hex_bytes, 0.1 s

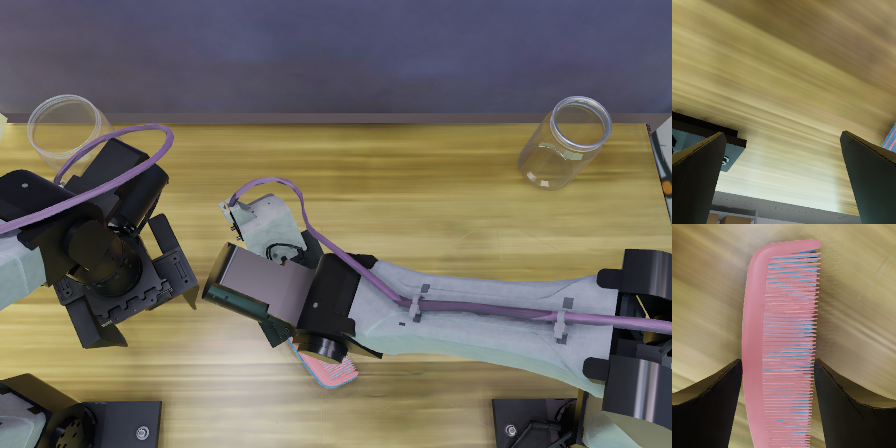R -44 674 152, -25 87 42, 86 0 51, 53. L -210 646 128, 0 100 0, 86 0 50, 87. Camera 717, 1 93 36, 100 -1 0

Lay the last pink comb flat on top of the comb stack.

7F580180B7F97FD7FF759800800800800800800002
